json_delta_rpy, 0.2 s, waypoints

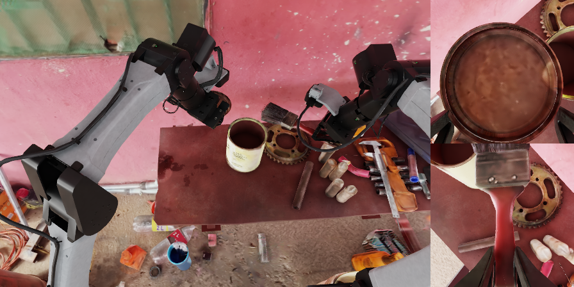R 350 -257 186, 24 31 -92, 75 -66 -3, 20. L 425 21 198, 32 -26 -91, -64 -77 -1, 95. Camera -2 17 693, 55 -3 -83, -6 -100 0

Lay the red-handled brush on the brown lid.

{"right": {"position": {"x": 8.3, "y": -8.6, "z": 17.7}, "rotation": {"roll": 2.0, "pitch": -3.4, "yaw": 0.0}, "grip": 0.09}, "left": {"position": {"x": 2.2, "y": -10.8, "z": -21.0}, "rotation": {"roll": 1.7, "pitch": 2.2, "yaw": 1.0}, "grip": 0.94}}
